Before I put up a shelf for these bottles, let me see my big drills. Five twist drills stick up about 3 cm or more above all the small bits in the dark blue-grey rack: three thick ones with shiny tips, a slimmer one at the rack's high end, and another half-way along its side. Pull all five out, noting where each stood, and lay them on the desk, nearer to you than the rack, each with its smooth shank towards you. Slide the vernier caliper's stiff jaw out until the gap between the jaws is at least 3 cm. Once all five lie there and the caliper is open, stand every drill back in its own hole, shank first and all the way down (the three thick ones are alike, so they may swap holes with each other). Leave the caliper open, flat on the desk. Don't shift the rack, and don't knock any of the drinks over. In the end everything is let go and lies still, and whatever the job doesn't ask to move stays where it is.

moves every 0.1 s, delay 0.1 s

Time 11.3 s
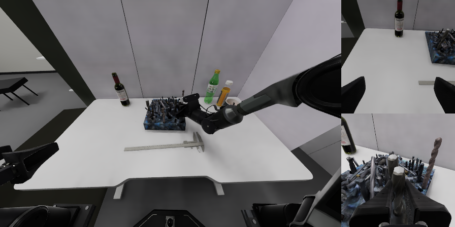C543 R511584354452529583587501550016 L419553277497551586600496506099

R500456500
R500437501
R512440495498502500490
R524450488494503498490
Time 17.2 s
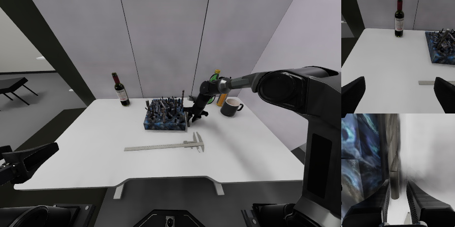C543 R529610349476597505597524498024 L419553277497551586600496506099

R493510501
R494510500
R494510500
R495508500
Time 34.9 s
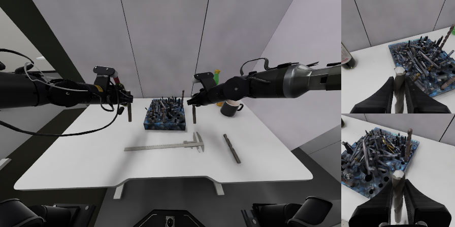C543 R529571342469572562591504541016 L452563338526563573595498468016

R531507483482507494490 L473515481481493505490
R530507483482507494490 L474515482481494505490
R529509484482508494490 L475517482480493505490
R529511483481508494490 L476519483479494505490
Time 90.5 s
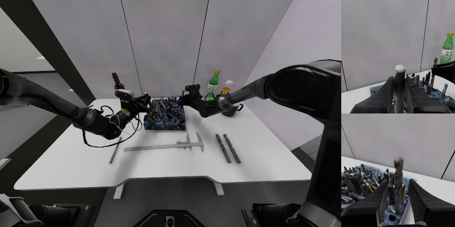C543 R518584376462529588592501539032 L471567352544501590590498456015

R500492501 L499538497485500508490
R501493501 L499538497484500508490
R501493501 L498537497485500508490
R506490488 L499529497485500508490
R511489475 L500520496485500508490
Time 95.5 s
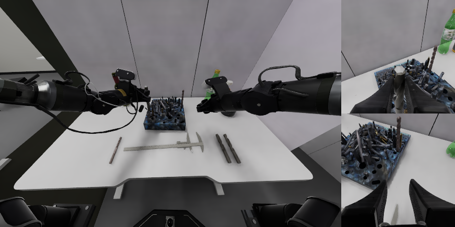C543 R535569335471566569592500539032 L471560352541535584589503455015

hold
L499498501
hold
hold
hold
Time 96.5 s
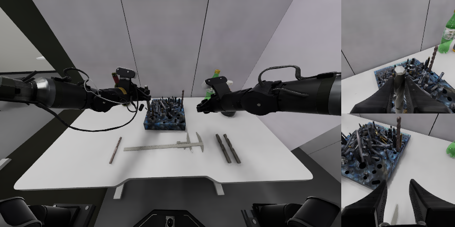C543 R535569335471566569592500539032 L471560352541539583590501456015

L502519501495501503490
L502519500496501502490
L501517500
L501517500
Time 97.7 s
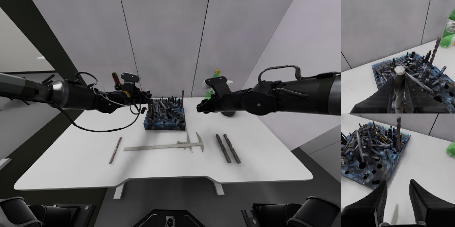C543 R535569335471566569592500539032 L472566353540542581589500455015

L499512498
L499510498
L499505499
L500502499
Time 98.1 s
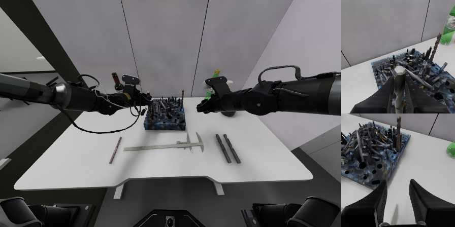C543 R535569335471566569592500539032 L472569353540544580589501455015

hold
hold
L500502500
L501504500
L501505500
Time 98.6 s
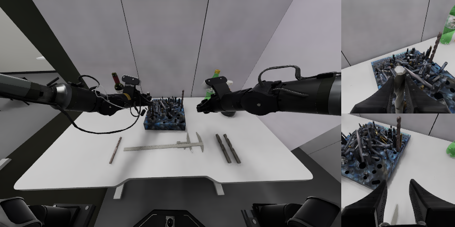C543 R535569335471566569592500539032 L472569353540544580589501455015

L500506500
L500505500
L500504500501500500490
L500504499502500500490
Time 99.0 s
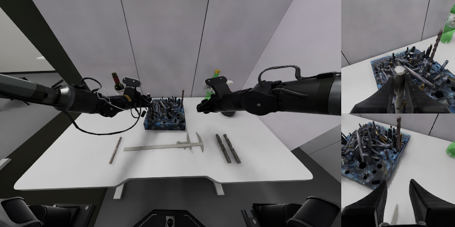C543 R535569335471566569592500539032 L472571353540544580589501455015

L499505498502499499490
L499504499
L499502500
hold
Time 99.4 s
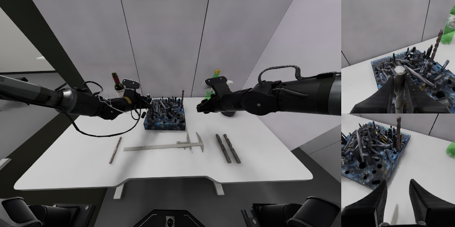C543 R535569335471566569592500539032 L472572353540542581589501455015

hold
hold
L499503498501500499490
L498505497503500498490
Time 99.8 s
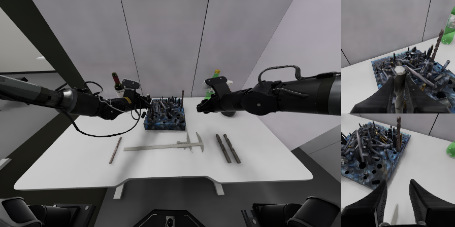C543 R535569335471566569592500539032 L472572353540541582590501456015

L497507495505499497490
L498508495505500496490
L498505496504500497490
L499505497503500498490
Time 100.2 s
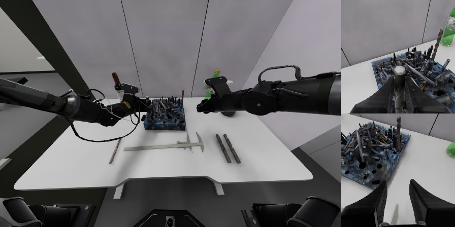C543 R535569335471566569592500539032 L471575351541536584590500456015

L499506498503500498490
L499507498503500498490
L499507498
L499506498502500498490
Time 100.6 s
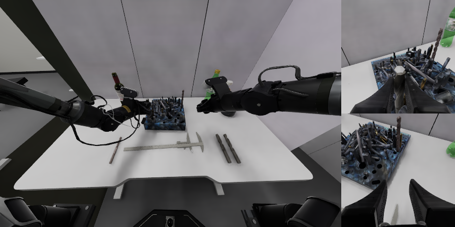C543 R535569335471566569592500539032 L470577350541533585590500456015

L499505499
L499502499
L500501500
hold
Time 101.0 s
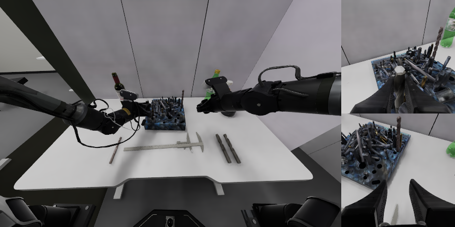C543 R535569335471566569592500539032 L470578350541531585590500457015

hold
hold
hold
L500500500500500500517
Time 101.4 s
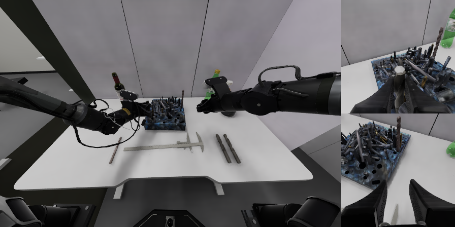C543 R535569335471566569592500539032 L470578350541531586590499457015

L500500500500500500517
L500500500500500500513
L500502499
L500503499
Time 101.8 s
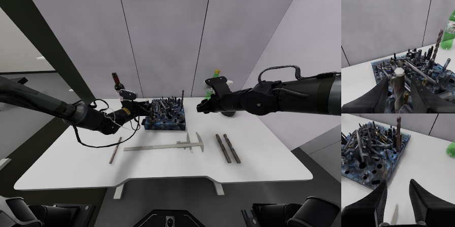C543 R535569335471566569592500539032 L470577350542530586590499457031

L500503499
L500503499
R507506497495502498500 L498501494
R514512493491504495500 L495499489
R521518490485506493500 L493496483
R524519490482508492500 L491494480
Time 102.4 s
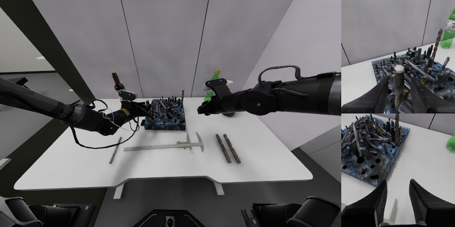C543 R538573332476573564593498537032 L469577348541531586590499457031

R525518491481508492500 L490493479499500501500
R524518491480508492500 L490493478
R522517491479508493500 L490493478497500502500
R521517491479508494500 L490493478497500502500
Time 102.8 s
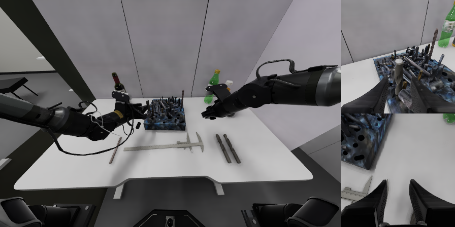C543 R546580328489588547595496530032 L466574341541532585590499457031

R520517491479508495500 L490494478496500503500
R519517491478508495500 L489494478496500503500
R518517490478508496500 L489494478496500503500
R518517490478508496500 L489495478496500503500
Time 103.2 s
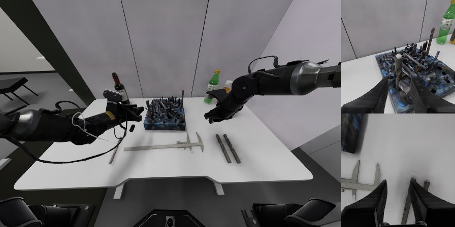C543 R552587325499597524598496522032 L463571334541535584590499457031

R518518490478508497500 L489495478496500503500
R518519490478508498500 L489495478496500502500
R517518490479508499500 L490495479496499502500
R515516491481507500500 L491496482496499502500
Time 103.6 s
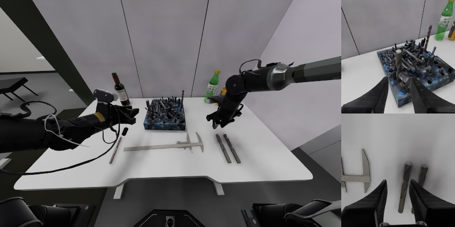C543 R558594322504600500599496514032 L459568328540539583590499457031

R512512493485506501500 L492497485497500502500
R509510495488505501500 L494499487497500501500
R507508496491504501500 L496499489
R506506497492503501500 L497500491
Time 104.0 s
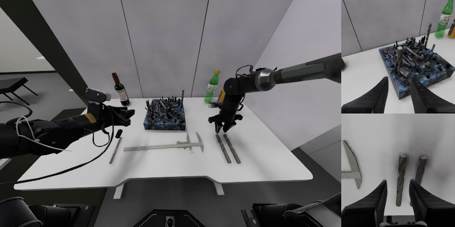C543 R561599320504599485600497508032 L457566324539541582590500457031

R506505497494503502500 L497500492
R505504498494503502500 L497500493498500501500
R505504498494503502500 L497500493
R505504498494503501500 L497500493
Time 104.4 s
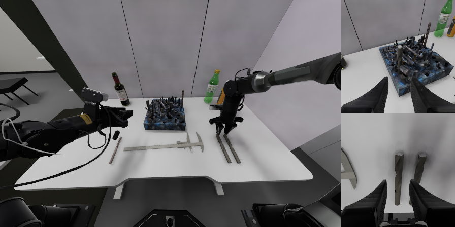C543 R563601319503598478600498506032 L456565322539543582590500457031

R503502498496503501500 L498499495
R502499499497502501500 L499501496
R500498500 L499502497
R500497501 L499502498
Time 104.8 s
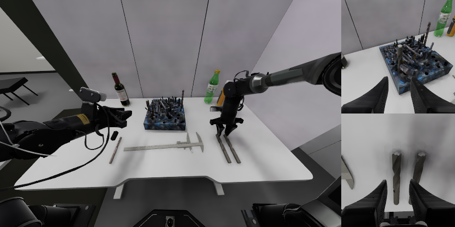C543 R564602318503597475600498505032 L456565321539543582591500457031

R500497501 L499502498
R500497501 L499502498
L499501498
hold
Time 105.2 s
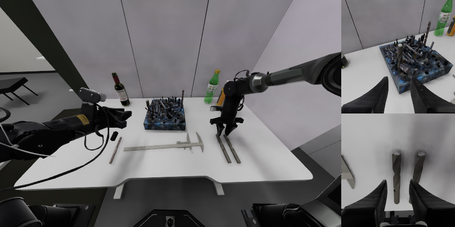C543 R564602318502597474600499503032 L456565321538543582591500457031

hold
hold
hold
R500511500
R499519499498500500500
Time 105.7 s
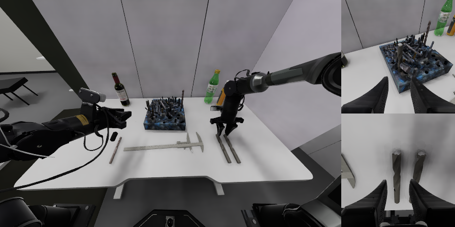C543 R564602318502596473600499503032 L456565321538543582591500457031

R499523500
R500522499498500500500
R500518499
R500516499
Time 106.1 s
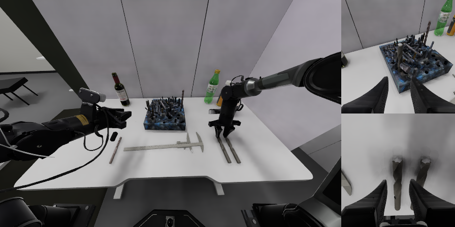C543 R564609318502596471600499503032 L456565321538543582591500457031

R500514499
R500513498
R500512498
R500512498
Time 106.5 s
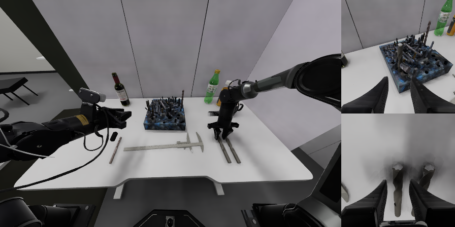C543 R564612318502596471600499503032 L456565321538543582591500457031

R500511498
R500508498
R500505498
R500504498
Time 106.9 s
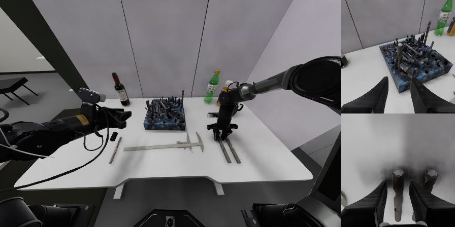C543 R564614318502596471600499503032 L456565321538543582591500457031

R500504498
R500504498
R500504498
R500503498
R500503497
R501503497500500500469
R500503497499500500469
R501503498499499499483
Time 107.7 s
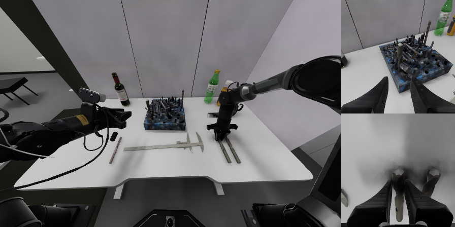C543 R563614318500596471600500503016 L456565321538543582591500457031

R502503498499499499486
R502503498499499499486
R502503498499499499486
R501491499501499499490
R500479500502498499490
R494459506509496501490
R487441512517494502490
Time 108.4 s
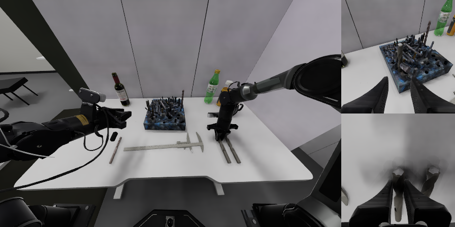C543 R563611319500597474600501503016 L456565321538543582591500457031

R479437516521492503490
R474441518522490503490
R472448520522490504490
R470451524524490505490
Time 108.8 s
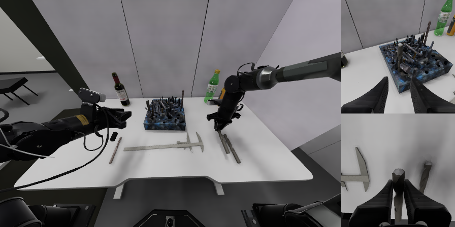C543 R556593323498600496599503512016 L456565321538543582591500457031

R468454528525490506490
R466454531526490507490
R464455533527491507490
R463455534527491508490
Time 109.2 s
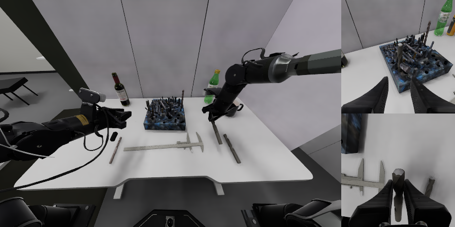C543 R546583331491598519597504523016 L456565321538543582591500457031

R460455535528491509490
R460455535528492509490
R460456535527492510490
R461457534526493510490
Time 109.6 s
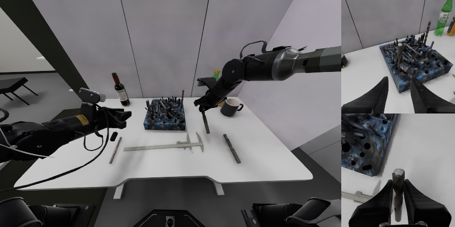C543 R535576340481590540594505533016 L456565321538543582591500457031

R468462528522494508490
R467463528521495508490
R465464529521495509490
R466466529520495509490
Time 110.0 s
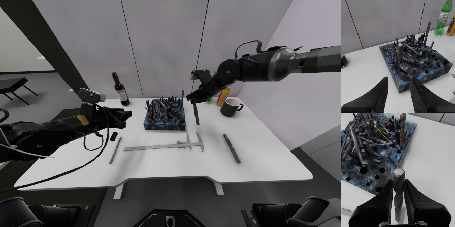C543 R526570348472579555592505539016 L456565321538543582591500457031

R464467530520495509490
R461467531520495509490
R459466532521494510490
R461473531519495509490
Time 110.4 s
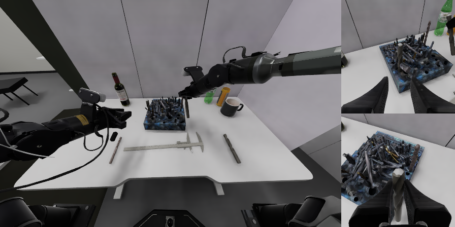C543 R515567356464568564589505545016 L456565321538543582591500457031

R465478528516496508490
R470481523513497507490
R479480516510498505490
R486482511509499505490
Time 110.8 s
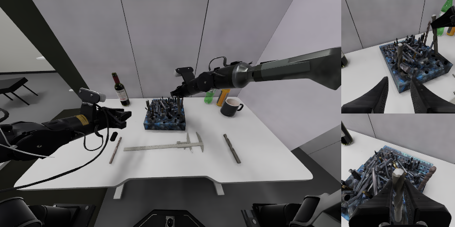C543 R507570362459561568588505548016 L456565321538543582591500457031

R489484508508499504490
R490486507507499504490
R491489505506499504490
R492490504505499504490
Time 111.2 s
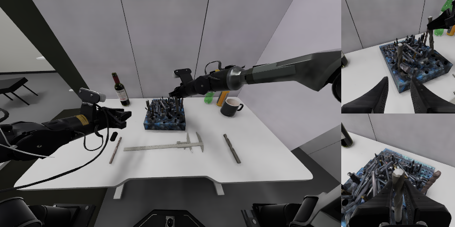C543 R506571364459559570587504548016 L456565321538543582591500457031

R492489504505499503490
R492488505505499503490
R492491504505499503490
R493491503505499503490
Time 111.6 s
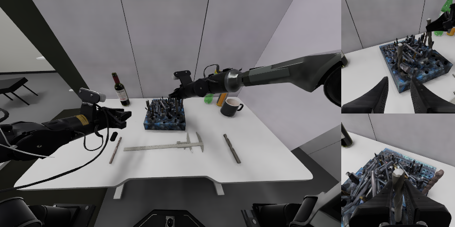C543 R506572364458557570587504549016 L456565321538543582591500457031

R493491502504499502490
R494491501503499502490
R494491501
R494491501
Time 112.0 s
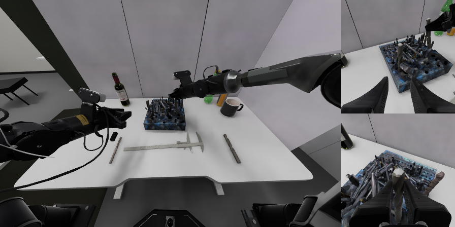C543 R505572365457556571587505549016 L456565321538543582591500457031

R494491501
R495492501
R497492502
R498492502
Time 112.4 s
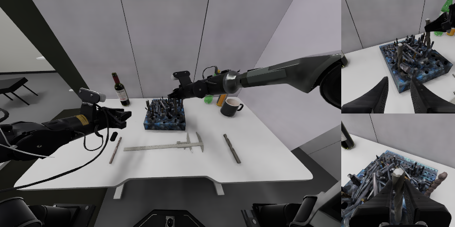C543 R504572364457556571587505549016 L456565321538543582591500457031

R499492502
R499492502
R499492502
R499493502
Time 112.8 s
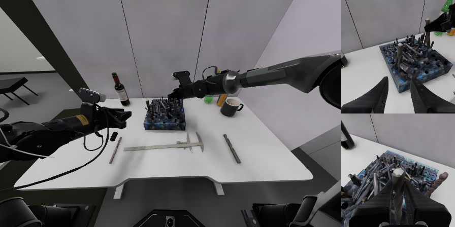C543 R504572364457555571587505549016 L456565321538543582591500457031

R500494502
R500496501
R500497500
R500498500
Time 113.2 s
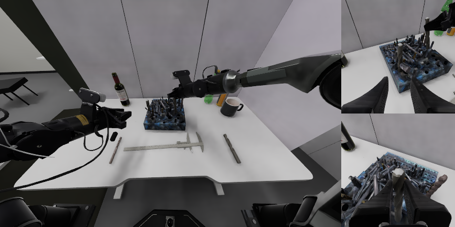C543 R504571365456555572587505549016 L456565321538543582591500457031

R500498500
hold
hold
hold
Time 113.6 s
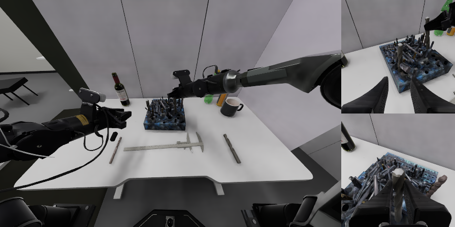C543 R504571365456554572587505549016 L456565321538543582591500457031

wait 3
R501502500501500501490
R501503499502500502490
R501506499
R502510498
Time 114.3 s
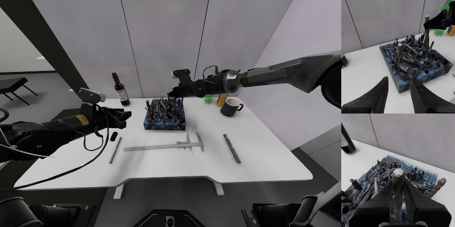C543 R504570365455551573587505549016 L456565321538543582591500457031

R502512498
R502514498
R502515498
R502516498
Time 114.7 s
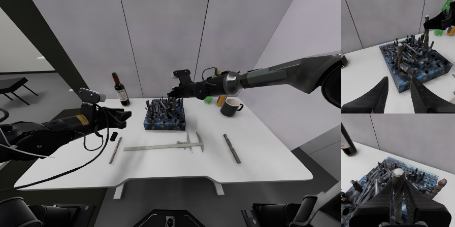C543 R503570365455550574587505550016 L456565321538543582591500457031

R503517498
R503517497499501499490
R504517496500501499490
R504517495501500500490
